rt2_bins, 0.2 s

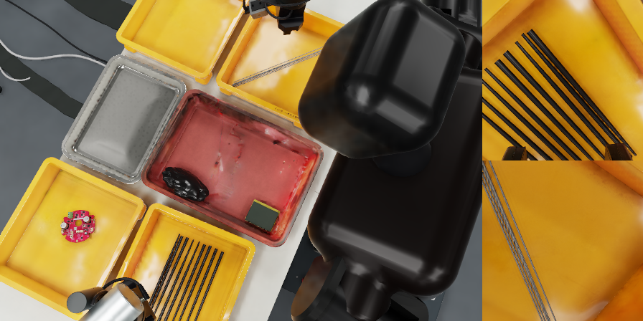R 310 -399 155, 1 0 -100, 51 -86 0, 44. L 326 412 154, 0 0 -100, 83 -56 0, 44. Camera 166 204 1104, 9 -20 -97, -91 -42 0

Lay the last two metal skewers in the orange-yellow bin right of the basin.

0 128 122 127 128 128 125 3 128 128 128 128 128 128 0
